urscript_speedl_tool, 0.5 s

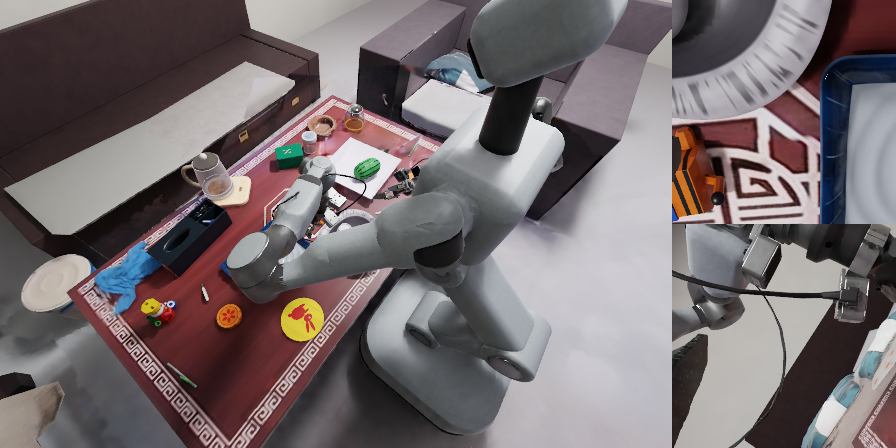R 158 780 656, -83 -31 -47, -47 83 29, 88. L -68 904 589, -9 100 4, -61 -2 -79, 96. Camera 1035, 0 83 56, 100 0 0

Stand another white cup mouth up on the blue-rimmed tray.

speedl(in_tool([0.003, -0.064, 0.008, 0.00, 0.00, 0.00]), a=5) # right
rq_move(29) # right
speedl(in_tool([0.063, -0.115, -0.008, 0.04, 0.11, 0.34]), a=5) # left
rq_move(9) # left
